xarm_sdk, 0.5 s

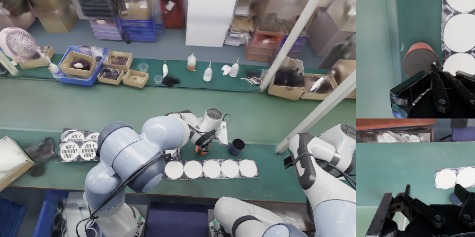R 240 -541 260, -1 0 -100, 0 100 0, 88. L 393 -131 110, 1 0 -100, -100 0 -1, 5. Camera -90 22 1123, 55 0 -83, 5 -100 3
right.set_servo_cartesian([239.9, -540.8, 259.6, -180.0, -0.4, -179.9])
right.set_gripper_position(850)
left.set_servo_cartesian([392.7, -130.5, 110.2, -179.5, 0.1, -89.8])
left.set_gripper_position(45)

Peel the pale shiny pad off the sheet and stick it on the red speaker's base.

right.set_servo_cartesian([239.8, -540.8, 259.5, -179.9, -0.4, -179.9])
left.set_servo_cartesian([393.5, -130.5, 110.4, -179.4, 0.0, -89.8])
left.set_gripper_position(190)
